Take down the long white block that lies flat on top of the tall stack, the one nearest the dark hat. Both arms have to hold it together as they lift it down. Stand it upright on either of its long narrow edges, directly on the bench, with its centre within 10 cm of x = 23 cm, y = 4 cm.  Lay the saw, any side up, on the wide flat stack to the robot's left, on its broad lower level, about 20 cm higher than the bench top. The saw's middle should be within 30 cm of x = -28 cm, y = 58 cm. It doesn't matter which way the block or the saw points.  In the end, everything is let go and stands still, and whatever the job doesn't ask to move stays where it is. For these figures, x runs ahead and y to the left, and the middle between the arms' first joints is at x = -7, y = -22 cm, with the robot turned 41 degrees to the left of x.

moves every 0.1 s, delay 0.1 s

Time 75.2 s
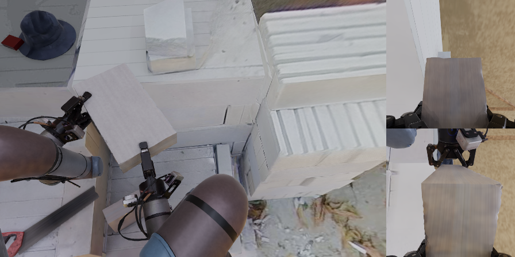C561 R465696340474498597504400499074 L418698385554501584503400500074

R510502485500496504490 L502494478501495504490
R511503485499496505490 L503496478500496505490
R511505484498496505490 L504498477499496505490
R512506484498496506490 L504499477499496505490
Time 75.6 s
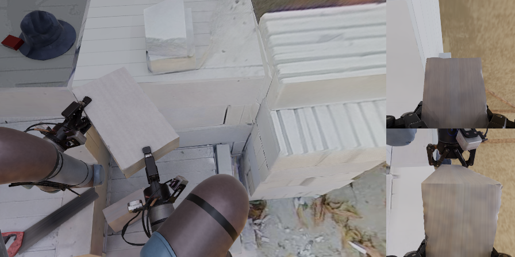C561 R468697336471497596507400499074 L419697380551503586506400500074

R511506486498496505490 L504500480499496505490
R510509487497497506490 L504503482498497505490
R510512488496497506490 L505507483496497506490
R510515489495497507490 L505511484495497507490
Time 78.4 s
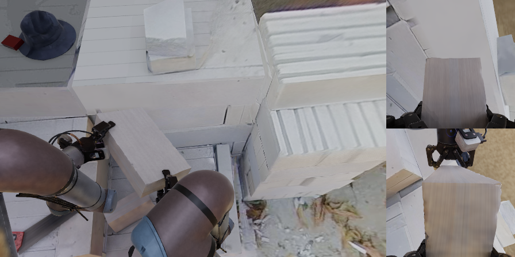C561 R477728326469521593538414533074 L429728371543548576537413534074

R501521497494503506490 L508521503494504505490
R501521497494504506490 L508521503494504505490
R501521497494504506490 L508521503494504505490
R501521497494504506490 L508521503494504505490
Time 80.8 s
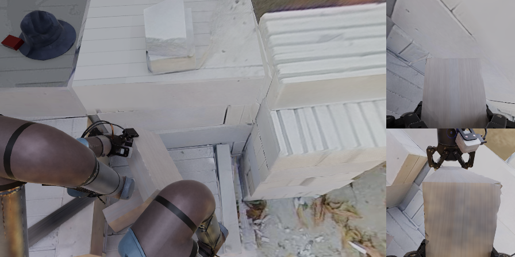C561 R478757320480541589567440543074 L442760375539578548566439544074

R501518496496506506490 L513519501496506505490
R501519496496506506490 L514520501496506505490
R501519496496506506490 L514520501496507505490
R501519496496506505490 L514521501496507505490
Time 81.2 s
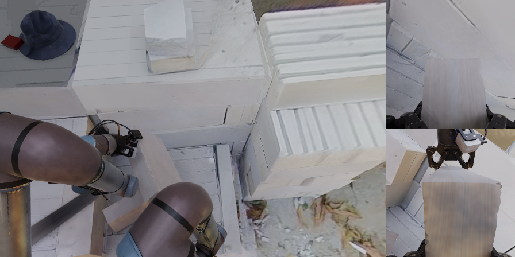C561 R479761319482544588572445542074 L445764375538581544571444543074

R501519496496506505490 L514521501496507505490
R500515497497505504490 L511516501497506503490
R500515497497505504490 L511516500497505503490
R500516497497505504490 L511517500497505503490
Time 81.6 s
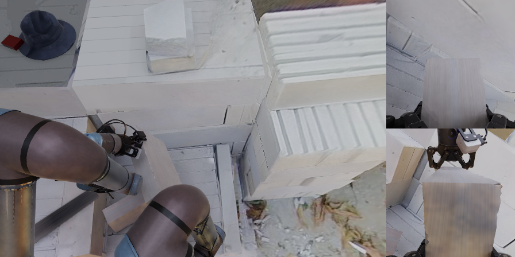C561 R479766318485546587576449540074 L448770376537585539576449540074

R500517497497505504490 L512518500497506504490
R500518497496506505490 L512520501496506504490
R500517497497505504490 L511518500497506503490
R500517497497505504490 L511519500497506503490
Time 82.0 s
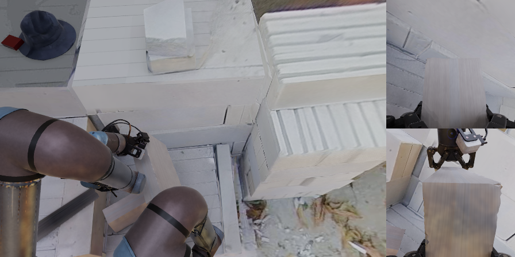C561 R479769317487548587579452538074 L451774376535587535579452539074

R500518497497505504490 L511519500497506503490
R500518497497506504490 L512520501497506503490
R500519497497506504490 L512520501497506503490
R500518498497506503490 L511519501497505503490
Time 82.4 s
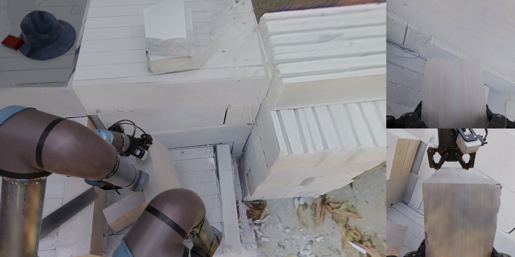C561 R479773316489550586582456536074 L453779376534588531582455537074

R499518498497505503490 L511519501497505503490
R499518498497505503490 L510519501497505502490
R499519498497505503490 L511520500497505502490
R499520498497505503490 L511521500497506502490
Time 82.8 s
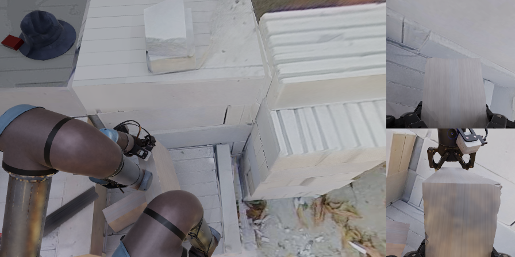C561 R478777316491552585585459534074 L455784377533590528584458534074

R499519498498505503490 L510519500498505502490
R499519498498505503490 L510520500498505502490
R499519498498505503490 L511520500498505502490
R499519498498506503490 L511521500498506502490
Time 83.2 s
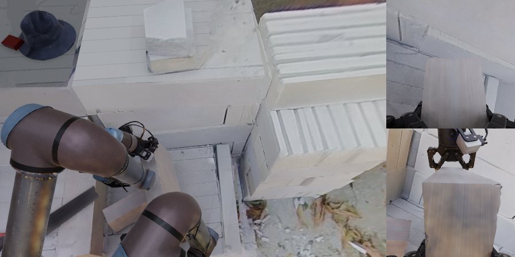C561 R478782315493553584587462531074 L457789377532591525586461532074

R498520498498506503490 L511521500498506502490
R498518499498505502490 L510519500498505502490
R499519499498505502490 L510519500498505502490
R499519499498505502490 L511520500498505502490
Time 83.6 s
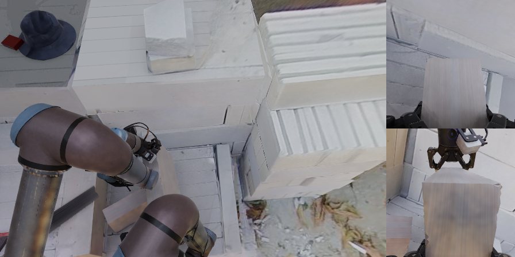C561 R477786315496554584589464528074 L459794377531592522589463528074

R499520499498505502490 L511521500498506502490
R499521498498506502490 L512522500498506502490
R499519498498505502490 L511520500498506501490
R499520498499506503490 L511519499498506502490
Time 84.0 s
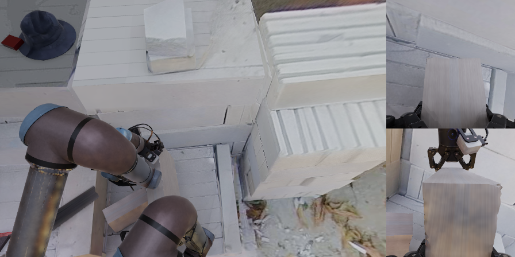C561 R477790314498556583591466525074 L462799377530593519590466525074

R499520498499506503490 L512519499499506502490
R500521498499506503490 L513519499499506502490
R500522498499506503490 L513520499499506502490
R500520498499506503490 L512518499499506502490
